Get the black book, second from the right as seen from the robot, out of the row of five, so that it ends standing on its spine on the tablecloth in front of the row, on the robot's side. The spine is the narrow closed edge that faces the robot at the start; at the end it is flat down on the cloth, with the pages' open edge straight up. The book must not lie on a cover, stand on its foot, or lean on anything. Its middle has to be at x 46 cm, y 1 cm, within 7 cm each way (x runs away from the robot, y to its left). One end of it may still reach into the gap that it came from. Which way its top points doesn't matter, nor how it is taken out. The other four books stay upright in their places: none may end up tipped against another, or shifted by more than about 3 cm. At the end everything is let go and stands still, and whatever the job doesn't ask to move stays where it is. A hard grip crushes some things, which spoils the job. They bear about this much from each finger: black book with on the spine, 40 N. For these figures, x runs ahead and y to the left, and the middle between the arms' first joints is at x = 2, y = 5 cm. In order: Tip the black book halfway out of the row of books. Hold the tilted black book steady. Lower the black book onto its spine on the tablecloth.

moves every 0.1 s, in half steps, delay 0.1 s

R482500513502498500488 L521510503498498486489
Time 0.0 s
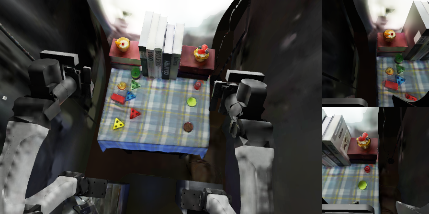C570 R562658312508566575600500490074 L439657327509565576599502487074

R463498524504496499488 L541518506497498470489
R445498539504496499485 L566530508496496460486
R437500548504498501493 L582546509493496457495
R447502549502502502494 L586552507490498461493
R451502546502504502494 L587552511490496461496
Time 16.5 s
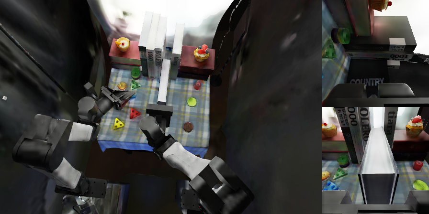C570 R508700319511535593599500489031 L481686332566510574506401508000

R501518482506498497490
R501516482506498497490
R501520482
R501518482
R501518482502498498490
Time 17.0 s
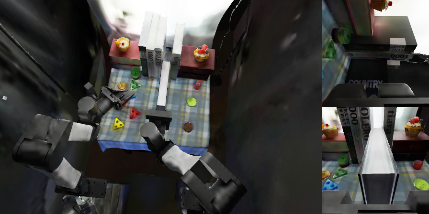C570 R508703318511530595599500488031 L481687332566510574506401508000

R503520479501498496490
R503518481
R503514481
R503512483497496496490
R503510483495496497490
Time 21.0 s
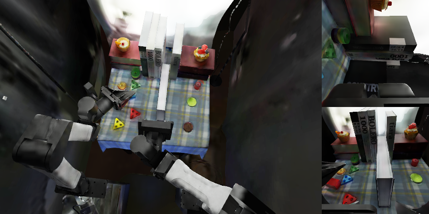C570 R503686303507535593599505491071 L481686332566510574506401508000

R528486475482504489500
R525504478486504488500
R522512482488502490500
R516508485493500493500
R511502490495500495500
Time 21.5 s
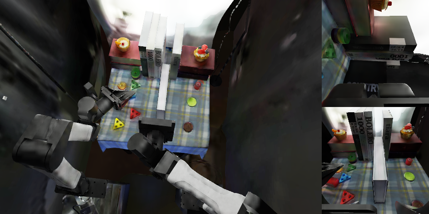C570 R505684301510540591599500489071 L481686332566510574506401508000

R509500493
R507498493
R501494496
R500494498
R496496501
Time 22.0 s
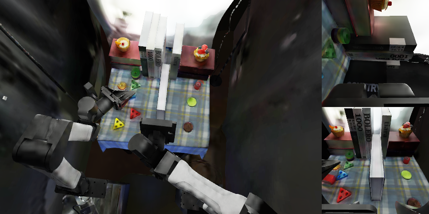C570 R507685299511542590599498488071 L481686332566510574506401508000

hold
hold
hold
hold
hold
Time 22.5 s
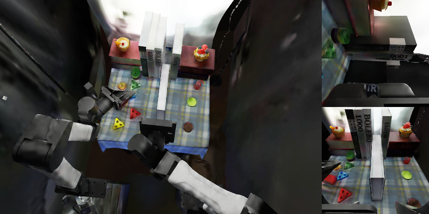C570 R507685299511542590599498489071 L481686332566510574506401508000

hold
hold
hold
hold
hold
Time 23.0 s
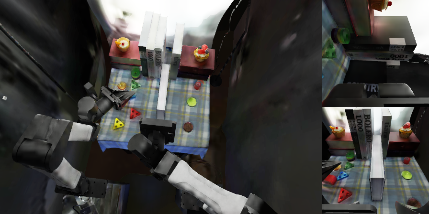C570 R506685299511542590599498489071 L481686332566510574506401508000

hold
hold
hold
hold
hold
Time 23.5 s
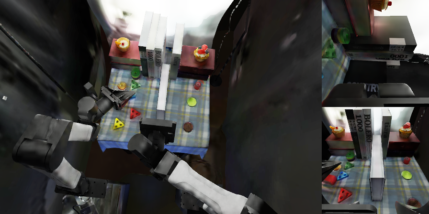C570 R506685299511542590599498489071 L481686332566510574506401508000

done
